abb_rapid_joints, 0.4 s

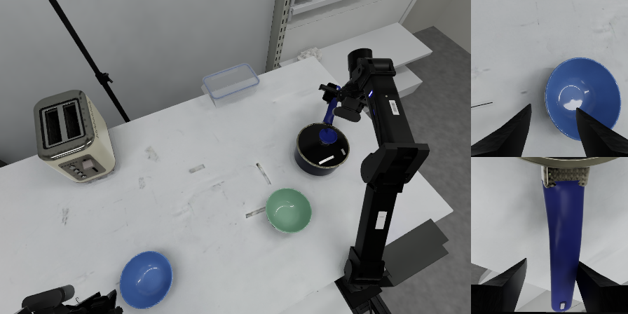R joints -28 131 135 -71 -1 -159, 471 -548 79, 30 -14 -94, 73 67 13, 53. L joints 12 57 52 -59 25 16, 236 273 129, 46 -34 -82, -25 -94 25, 43. Camera 118 16 763, 42 -21 -88, -45 -90 0
T_ROB_R: MoveAbsJ [-28.2,130.9,134.8,-71.3,-1.3,-159.0], vmax, fine, tool0;
T_ROB_R: g_MoveTo 53.5;
T_ROB_L: MoveAbsJ [12.4,57.5,52.2,-58.5,25.0,15.7], vmax, fine, tool0;
T_ROB_L: g_MoveTo 43.5;

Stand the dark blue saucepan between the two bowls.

T_ROB_R: MoveAbsJ [-35.8,132.7,140.3,-87.9,-2.0,-142.0], vmax, fine, tool0;
T_ROB_R: g_MoveTo 54.2;
T_ROB_L: g_MoveTo 43.7;
